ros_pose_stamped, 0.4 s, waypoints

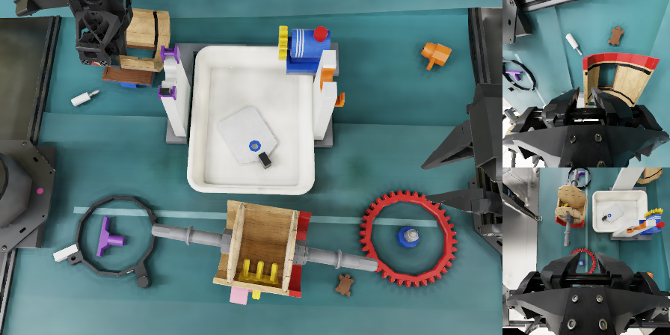R -20 -219 253, 1 57 -82, 100 -1 0, 35. L 244 260 92, -20 2 -98, 97 -9 -20, 27. Camera -176 0 785, 30 2 -95, 3 -100 -1
right_pose: {position: {x: -0.0199, y: -0.2185, z: 0.2530}, orientation: {x: -0.677, y: -0.672, z: -0.213, w: 0.209}}
right_gripper: {position: 0.0353}
left_pose: {position: {x: 0.2437, y: 0.2599, z: 0.0922}, orientation: {x: -0.735, y: -0.670, z: 0.069, w: 0.076}}
left_gripper: {position: 0.0268}

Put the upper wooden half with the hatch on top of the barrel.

right_pose: {position: {x: -0.0198, y: -0.2183, z: 0.2536}, orientation: {x: -0.678, y: -0.672, z: -0.213, w: 0.209}}
right_gripper: {position: 0.0359}
left_pose: {position: {x: 0.2436, y: 0.2598, z: 0.0913}, orientation: {x: -0.739, y: -0.665, z: 0.073, w: 0.077}}
left_gripper: {position: 0.0000}
